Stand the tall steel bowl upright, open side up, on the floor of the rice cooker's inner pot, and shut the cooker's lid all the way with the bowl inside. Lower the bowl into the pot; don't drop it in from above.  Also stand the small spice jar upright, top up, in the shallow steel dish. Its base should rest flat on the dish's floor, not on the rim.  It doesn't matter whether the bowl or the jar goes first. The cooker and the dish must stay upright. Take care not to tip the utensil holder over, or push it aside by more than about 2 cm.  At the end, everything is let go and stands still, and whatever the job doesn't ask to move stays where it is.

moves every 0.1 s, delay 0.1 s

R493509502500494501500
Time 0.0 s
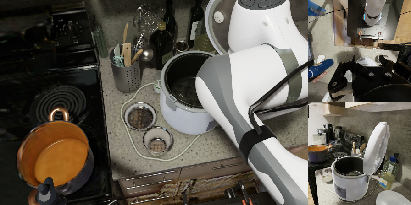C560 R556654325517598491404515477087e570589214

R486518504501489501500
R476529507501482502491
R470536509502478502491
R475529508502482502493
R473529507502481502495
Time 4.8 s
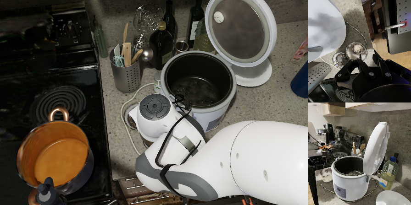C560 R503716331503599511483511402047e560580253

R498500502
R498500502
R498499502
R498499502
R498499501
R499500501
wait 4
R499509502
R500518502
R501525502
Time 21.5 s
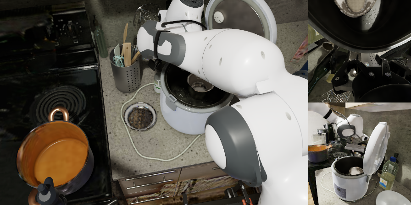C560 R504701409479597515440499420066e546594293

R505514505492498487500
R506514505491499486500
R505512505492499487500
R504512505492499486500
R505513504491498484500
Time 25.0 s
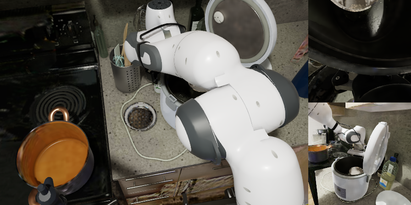C560 R507721407502600495440497420053e537607305

R502505504500498496460
R502505504500498496460
R502505504500498496460
R502505504500498496460
R502505504500498496460
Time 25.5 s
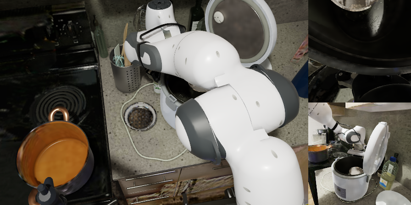C560 R507721407502600495440498420040e537607305

R502505504500499497490
R501506503
R501507501499500498462
R501508499499500498463
R500510496498500498468
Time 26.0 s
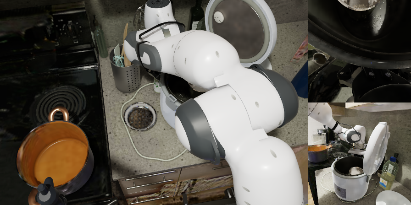C560 R508720410504600497441500419030e537607305

R500511495498500498469
R500511494498500498470
R500511494498500499470
R501511494
R501511494
R501511494
R501511494
R500504494
R500497495
R499488495
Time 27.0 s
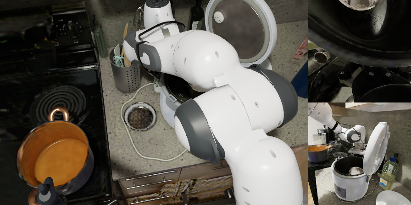C560 R508720410505600498442501419028e537607305

R499479495497498499490
R498467495497496499474
R498457495498494499481
R499457495499494499488
R500461495499494500500
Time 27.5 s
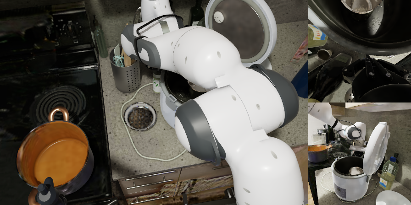C560 R506711411506600497444501417000e537607305

R500500500500500500500
R500500500500500500500
R501505499
hold
R500497501
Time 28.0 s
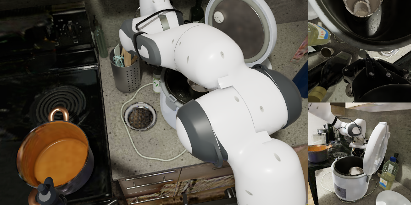C560 R506709411506600497445501417000e537606304

R499497501
R499497501
R500500502501499501520
R500503502501499503520
R500506502501498504538
R500509502501497504528
